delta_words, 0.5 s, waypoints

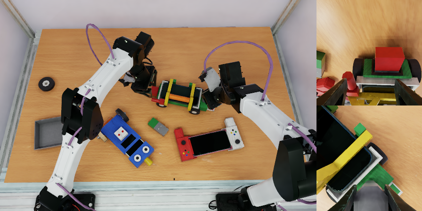R 190 775 382, -27 86 43, 85 0 53, 30. L -21 789 409, 35 93 -13, 28 3 96, 52. Camera 863, 1 92 40, 100 -1 0

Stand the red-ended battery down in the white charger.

R left 1 tipaway 0 close 14 L left 6 down 5 away 21 tipaway 1 ccw 3 tipleft 1 open 1
